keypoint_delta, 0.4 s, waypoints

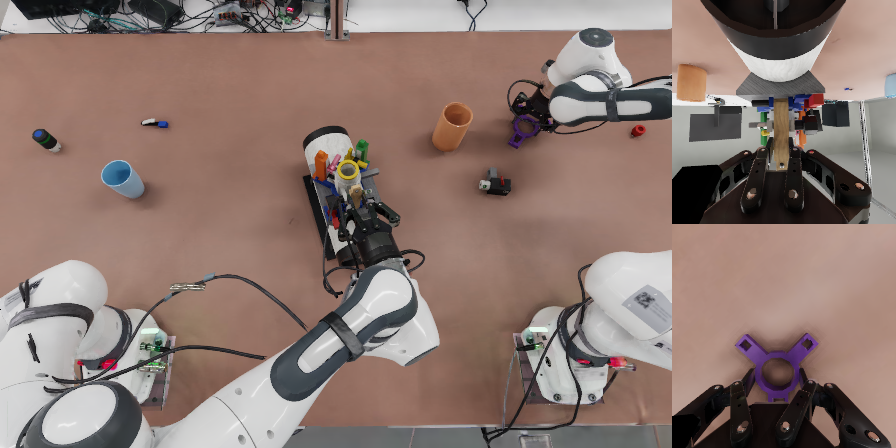R 568 1027 698, 0 100 1, 80 1 -60, 69. L 42 786 353, -28 24 93, -96 0 -29, 24. Camera 1038, 0 94 35, 100 0 0

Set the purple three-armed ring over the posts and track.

R481425495540502463480496518 L500500500524500507478500493
